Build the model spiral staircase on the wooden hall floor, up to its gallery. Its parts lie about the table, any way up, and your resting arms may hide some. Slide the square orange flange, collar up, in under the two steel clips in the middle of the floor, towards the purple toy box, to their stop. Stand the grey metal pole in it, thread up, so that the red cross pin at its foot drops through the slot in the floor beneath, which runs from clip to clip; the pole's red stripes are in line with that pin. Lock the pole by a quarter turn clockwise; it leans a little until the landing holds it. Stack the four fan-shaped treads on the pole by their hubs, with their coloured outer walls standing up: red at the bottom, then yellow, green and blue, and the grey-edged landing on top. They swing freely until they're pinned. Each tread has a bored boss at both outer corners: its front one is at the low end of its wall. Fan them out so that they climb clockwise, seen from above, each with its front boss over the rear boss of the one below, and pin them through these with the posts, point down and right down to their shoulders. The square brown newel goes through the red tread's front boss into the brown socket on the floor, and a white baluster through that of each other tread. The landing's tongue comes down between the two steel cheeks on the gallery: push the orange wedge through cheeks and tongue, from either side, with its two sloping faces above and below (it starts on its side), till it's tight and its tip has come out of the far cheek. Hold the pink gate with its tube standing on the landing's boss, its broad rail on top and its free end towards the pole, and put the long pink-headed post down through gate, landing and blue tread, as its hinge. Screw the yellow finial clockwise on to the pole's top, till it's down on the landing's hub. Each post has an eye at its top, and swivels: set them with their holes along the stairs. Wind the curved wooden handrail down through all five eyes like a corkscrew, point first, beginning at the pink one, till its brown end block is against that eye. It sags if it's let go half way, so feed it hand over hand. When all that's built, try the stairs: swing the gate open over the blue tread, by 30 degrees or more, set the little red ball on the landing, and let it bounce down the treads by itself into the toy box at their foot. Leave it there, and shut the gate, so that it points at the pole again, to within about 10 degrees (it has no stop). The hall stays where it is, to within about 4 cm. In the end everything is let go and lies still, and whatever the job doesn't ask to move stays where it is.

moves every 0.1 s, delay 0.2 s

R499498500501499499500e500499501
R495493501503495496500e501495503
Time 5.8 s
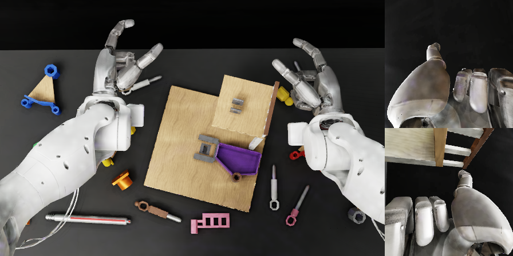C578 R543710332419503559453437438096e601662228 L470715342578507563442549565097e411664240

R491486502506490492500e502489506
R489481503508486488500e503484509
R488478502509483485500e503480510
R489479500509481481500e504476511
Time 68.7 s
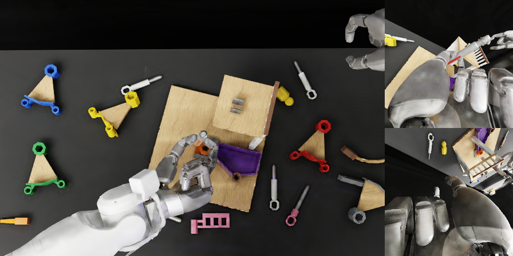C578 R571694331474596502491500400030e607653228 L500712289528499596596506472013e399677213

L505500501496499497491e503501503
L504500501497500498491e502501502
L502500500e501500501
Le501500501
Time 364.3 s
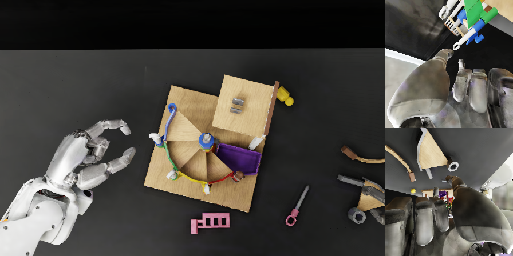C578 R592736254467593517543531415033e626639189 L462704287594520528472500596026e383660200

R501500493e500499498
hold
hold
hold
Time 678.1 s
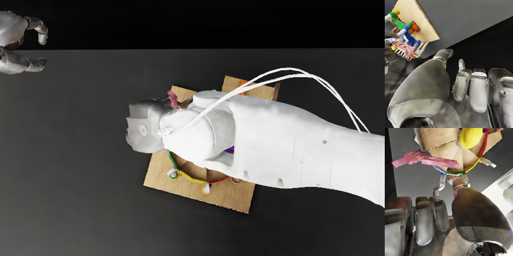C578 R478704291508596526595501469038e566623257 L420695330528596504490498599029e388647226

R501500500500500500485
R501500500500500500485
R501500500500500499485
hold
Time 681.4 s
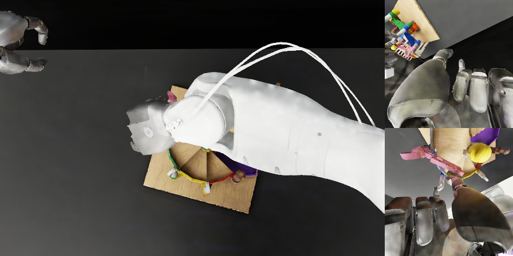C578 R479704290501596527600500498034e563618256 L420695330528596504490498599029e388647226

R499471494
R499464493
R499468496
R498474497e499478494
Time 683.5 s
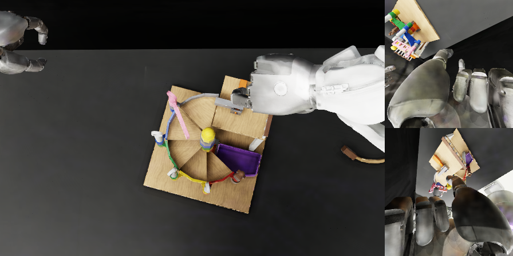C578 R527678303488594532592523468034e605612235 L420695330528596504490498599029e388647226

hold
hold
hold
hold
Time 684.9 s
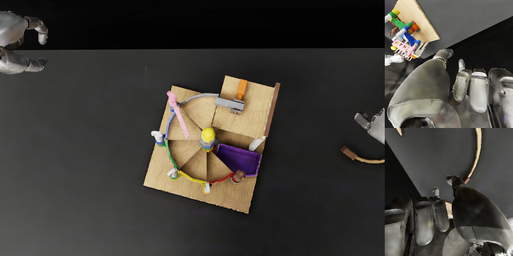C578 R610743292516591537563520425034e617636220 L420695330528596504490498599029e388647226

R518509485e502504495
R503502498
hold
hold
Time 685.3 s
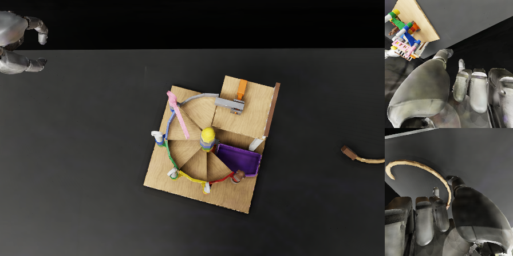C578 R618748285519592536561518422034e618639217 L420695330528596504490498599029e388647226

hold
R500501500500500500495
R501502501500500500495
R501503502
R501502501
R501502501500500500493
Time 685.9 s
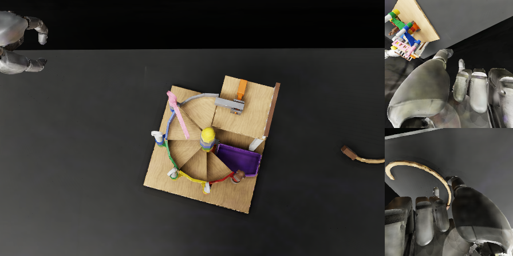C578 R619749286519591536561518423032e618640217 L420695330528596504490498599029e388647226

R501503502501500500493
R501503502
R501503502
R501503502
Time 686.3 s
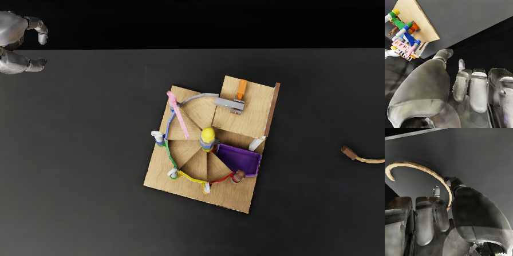C578 R619750286519591536561518423024e617641219 L420695330528596504490498599029e388647226

hold
R501501501500501499493
R501502501500501499493
R501503502
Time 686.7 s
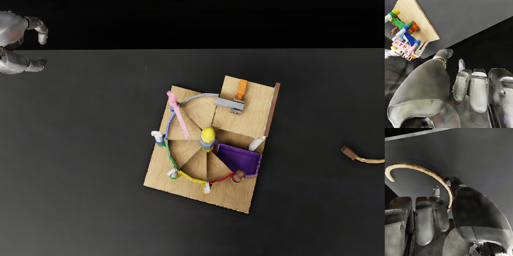C578 R620751287520591536560518422018e616642220 L420695330528596504490498599029e388647226

R501503502e496502507
R501503502
R501502503
R500503501
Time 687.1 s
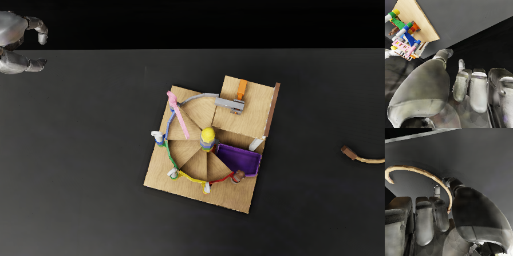C578 R620752288520591536560518422017e615643221 L420695330528596504490498599029e388647226

R500503502
R501502501
R501503500
R500503501
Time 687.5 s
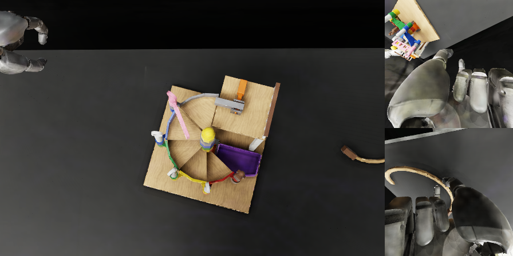C578 R621753288520591536560518422017e614644222 L420695330528596504490498599029e388647226

R500502501
R500502501
hold
R500501500
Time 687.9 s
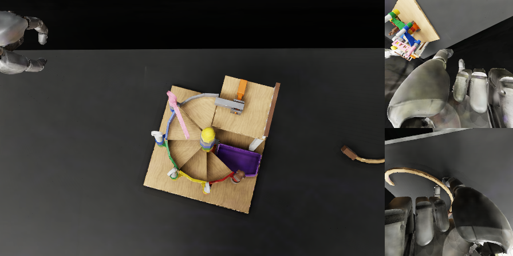C578 R621754288520591536560518422017e614645222 L420695330528596504490498599029e388647226

R500501500
R500502500
hold
hold
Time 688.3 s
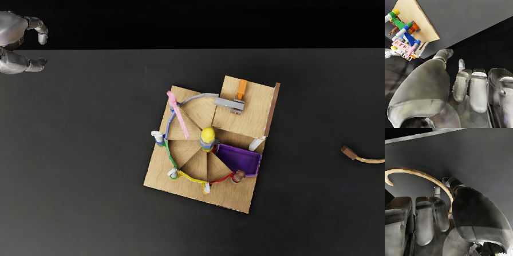C578 R621755288520591536561517422017e614646223 L420695330528596504490498599029e388647226

hold
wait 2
R500500500500500500485
R500500500500500500485
hold
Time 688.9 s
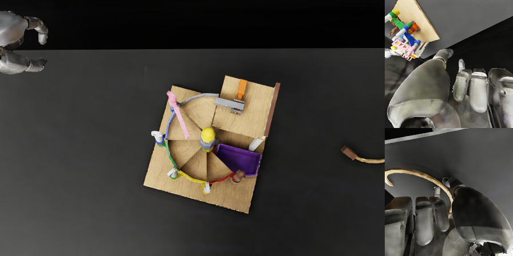C578 R621755288520591536560518422006e614646223 L420695330528596504490498599029e388647226

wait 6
R500493500
R500487500
R502469500
R501454500
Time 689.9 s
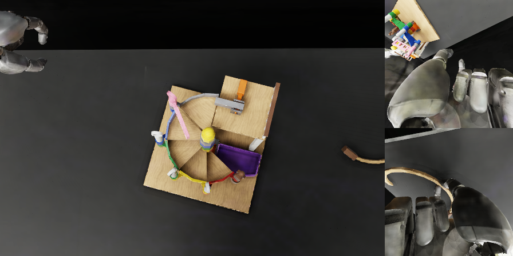C578 R620752288520591536560518422005e616642221 L420695330528596504490498599029e388647226

R503459502
R503469501
R501484500
R501496501
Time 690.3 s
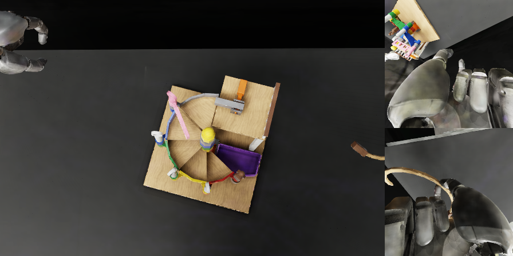C578 R620736288520591536560518422005e621633214 L420695330528596504490498599029e388647226

hold
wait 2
R495493498
R491486497
R485475497
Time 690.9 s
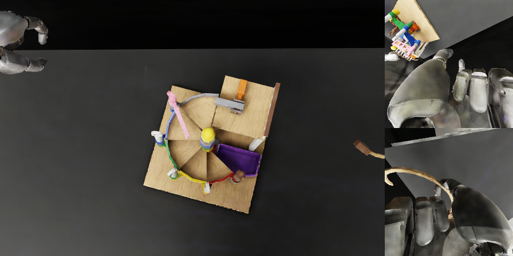C578 R619734288520591536560517422005e622630210 L420695330528596504490498599029e388647226

R479466496
R478463496
R478463496
R484472497
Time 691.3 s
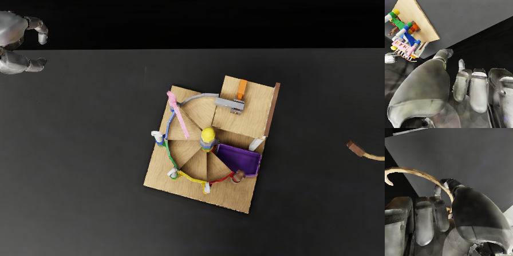C578 R611721286520591536561517422005e625626200 L420695330528596504490498599030e388647226

R490481498
R495491498
R499497500
hold
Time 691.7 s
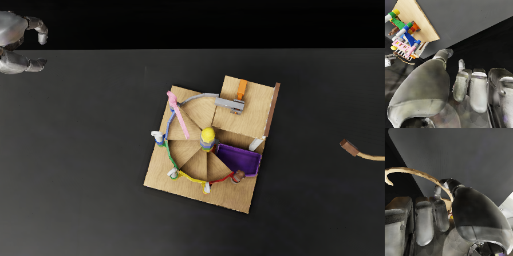C578 R605713285520591536560518422005e626626192 L420695330528596504490498599030e388647226

hold
R493496504500500501498e500499503
R474484514500499503498e499497510
R448469524500498505498e497493520
R426458524498496505498e495489527
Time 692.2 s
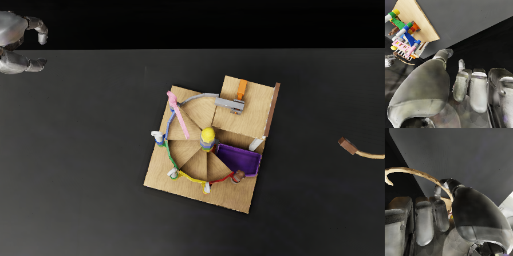C578 R600709288518592536560519422005e626625195 L420695330528596504490498599030e388647226

R411450516496493505498e492485532
R403449499493491504498e489482534
R404451480491489501498e486479534
R413459463489487498498e484478531
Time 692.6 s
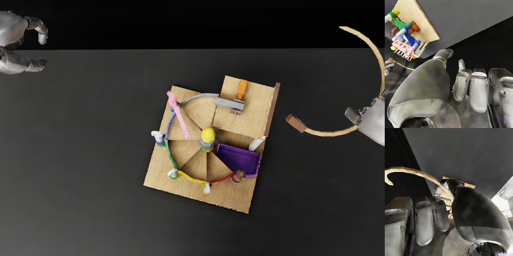C578 R563689294508595531565518427005e623619206 L420695330528596504490498599030e388647226

R429467452489486495498e483478527
R448477450490487492498e484480522
R466485458493490492498e487484516
R482493474496494495498e492491509
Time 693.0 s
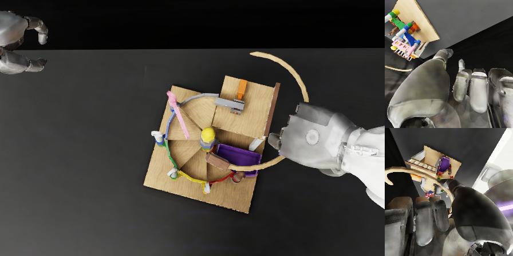C578 R530673272511598515580500440005e617610218 L420695330528596504490498599030e388647226

R494497492e497497503
R499499499
hold
hold
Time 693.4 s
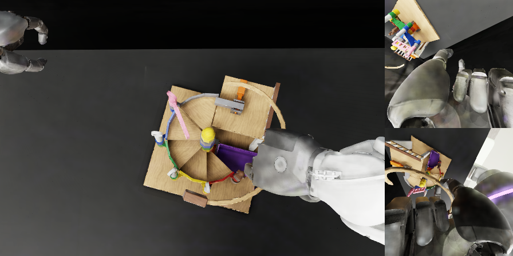C578 R527672268513598513582496443005e614608221 L420695330528596504490498599030e389647227

hold
L518497502501504500500e503500505
L564487505504516500500e512501518
L618473502509529500500e525499533
L656460486513539501500e536495543
L668453463516545503500e545488546
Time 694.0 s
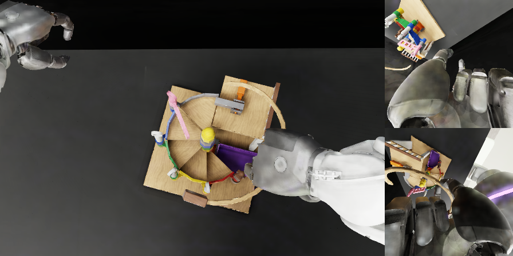C578 R527672268513598513582496443005e614608221 L448689331529596504514492599030e394646233

L594472473509526502500e528491526
L583475462509526503500e529489523
L609470436514536505500e541482529
L598473431514534504500e540481525
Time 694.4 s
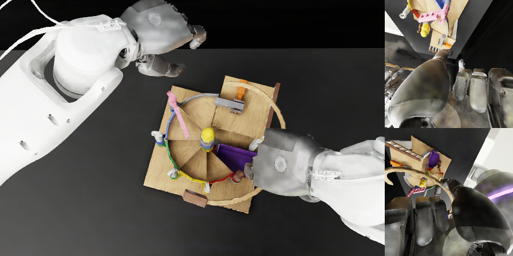C578 R527672268513598513582496443005e614608221 L501674317527596507561478576030e409642247

L552486456509520504500e525488513
L518495483503507502500e510495505
L503500497
hold
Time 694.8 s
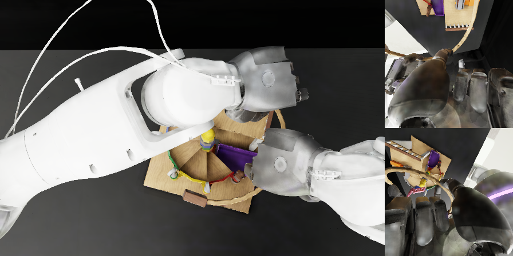C578 R527672268513598513582496443005e614608221 L528667297525596511583472548030e420637254

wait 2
L501504500500500499505
L501508499500500499505
L501508499
L501507500
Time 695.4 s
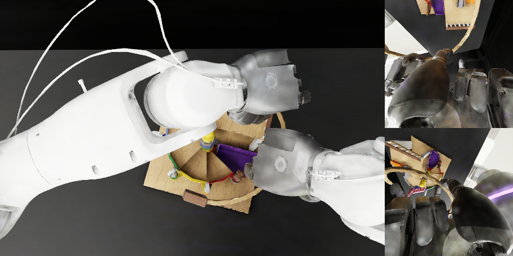C578 R527672268513598513582496443005e614608221 L528669296526596511583472549033e420638254

L501505500
L501505500
L501505501
L501505501
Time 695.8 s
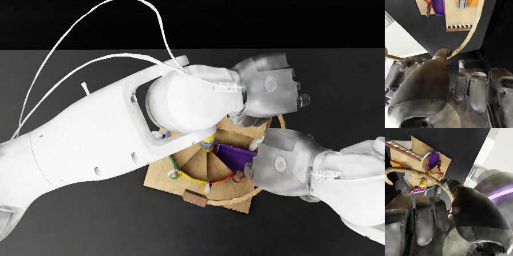C578 R527672268513598513582496443005e614608221 L529671296526596511583472549033e421639254

L501505500499500499500
L501504500
L501504500
L501504500
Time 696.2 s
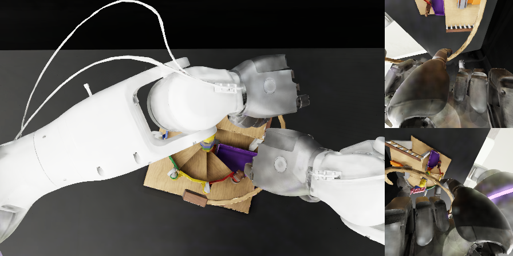C578 R527672268513598513582496443005e614608221 L529673296527596510582472549033e421640254

L501504501
L501502501
L501502500
L501503500
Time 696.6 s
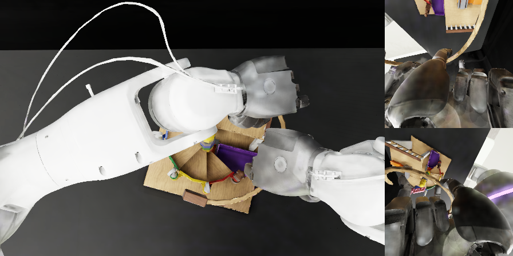C578 R527672268513598513582496443005e614608221 L530674297527596510583472549033e421641254

L501504501
L501504501
L500504500
L500503501
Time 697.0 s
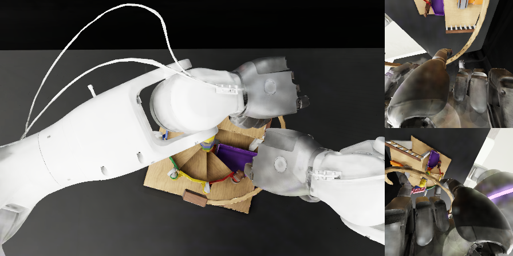C578 R527672268513598513582496443005e614608221 L530676297527596510583472549033e422641254

L501503501
L501502500500500500466
L500501500500500500466
L500500500500500500495
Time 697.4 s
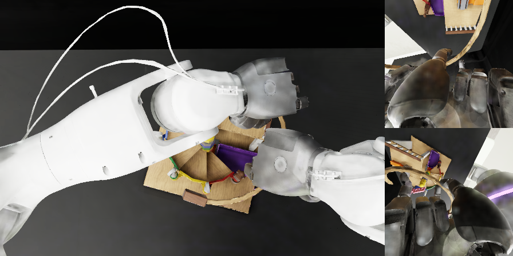C578 R527672268513598513582496443005e614608221 L530677297527596510582472549007e422642254

hold
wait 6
R500500500500500500514
R500500500500500500508
R500499500500500500518
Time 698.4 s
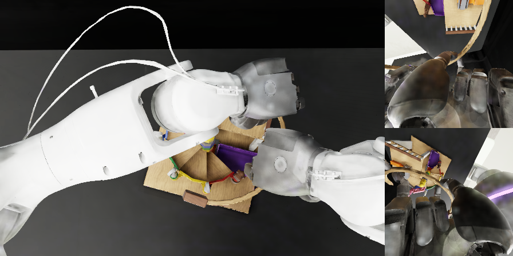C578 R527672268513598513582496443006e614608221 L530677297527596510582472549006e422642254

R500498500500500500516
R500499499500500500517
R500499499500500500511
R499491499500500500505
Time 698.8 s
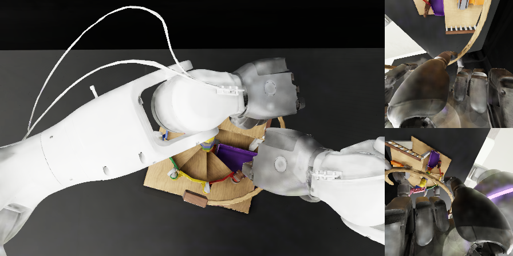C578 R527671268513598513582496443029e614607221 L530677297527596510582472549006e422642254

R497483498
R496471497
R496462496
R497466497
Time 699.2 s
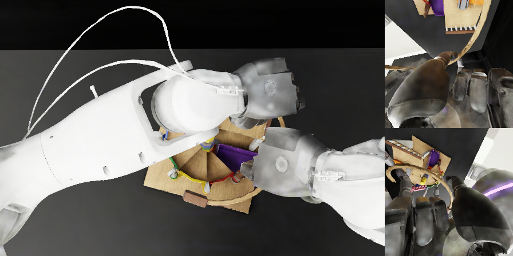C578 R526664267513598513582496443033e614605220 L530677297527596510582472549006e422642254

R498472498
R499485499
R499496500
hold
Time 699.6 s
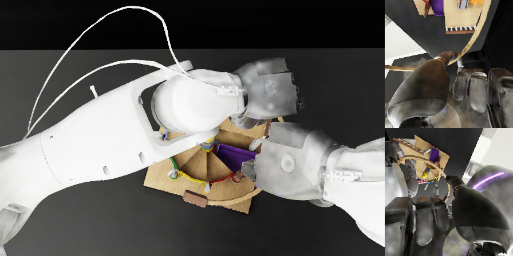C578 R525652266513598513582496443033e614602218 L530677297527596510582472549006e422642254

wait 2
R503494503
R505487507
R507484510
R507483510
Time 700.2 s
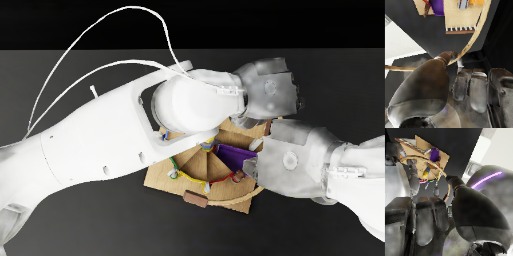C578 R527648268513598513582496443033e614601218 L530677297527596510582472549006e422642254

R504490506
R501498501
hold
hold
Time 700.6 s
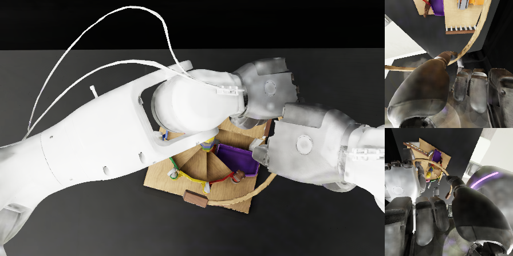C578 R528645270513598513582496443033e614600217 L530677297527596510582472549006e422642254

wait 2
R503493508500504502500e501503500
R513475525499512507500e504508499
R527459540497519513500e507514498
R537453542495522517500e508516497
R539459534495520516500e507515496
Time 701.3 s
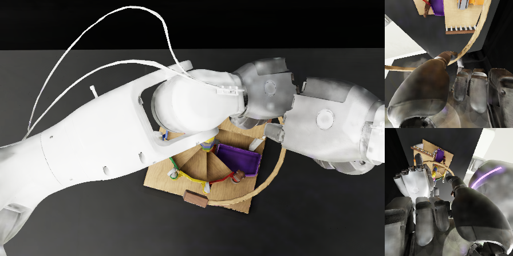C578 R534634280505599510571504430033e615603217 L530677297527596510582472549006e422642254

R529475520496513511500e505510497
R511492506498504504500e502504499
hold
hold
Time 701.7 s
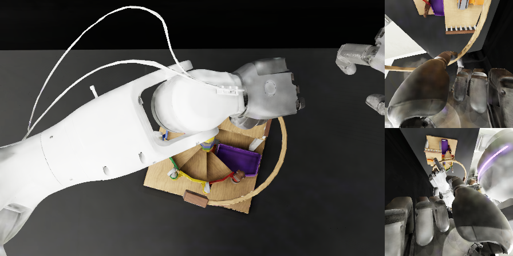C578 R546622290490599505555510417033e617608216 L530677297527596510582472549006e422642254

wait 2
R501507508499502502500e499502503
R504526530496507506500e497507511
R510553554494514510500e493514520
R518580567492521511500e491522525
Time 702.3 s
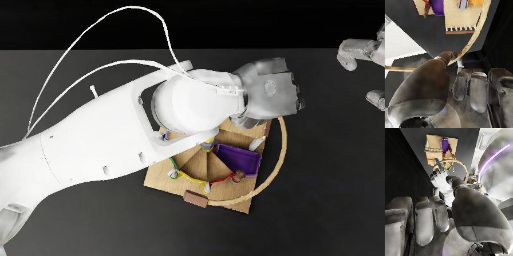C578 R547627296486599504550510414033e616610219 L530677297527596510582472549006e422642254

R528602566491526509500e489529527
R537615555492529506500e489534524
R543612539493528502500e489534519
R539593521494522499500e491529513
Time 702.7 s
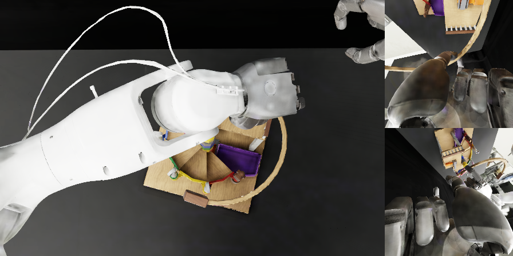C578 R559668325473596502513505401033e613620228 L530677297527596510582472549006e422642254

R524557508497513499500e494518507
R508521502499505500500e498507502
R501503501
hold
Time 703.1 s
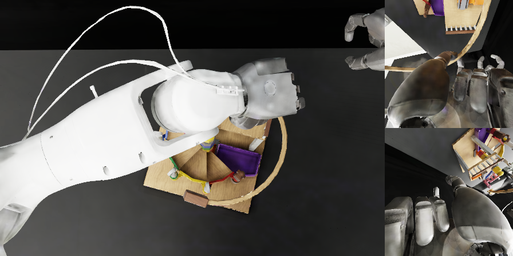C578 R570694331474597502491500400033e610629232 L530677297527596510582472549006e422642254

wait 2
L498501505499496501498e501500500
L492505517495487501498e502502500
L484510529490477503498e503504500
L476516533488471506498e504504501
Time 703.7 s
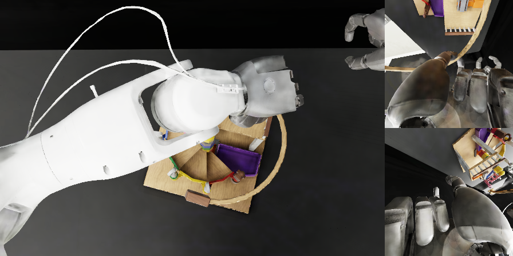C578 R570694331474597502491500400033e610629232 L529678300525596509578474557006e422642254

L472518528488472507498e504504500
L473517520489477507498e503504500
L482511510493486505498e502503500
L493504503498496502498e501501500
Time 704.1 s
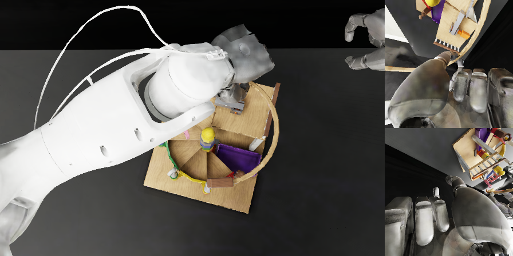C578 R570694331474597502491500400033e610629232 L517685313513599500549494587006e423644254

hold
hold
hold
hold
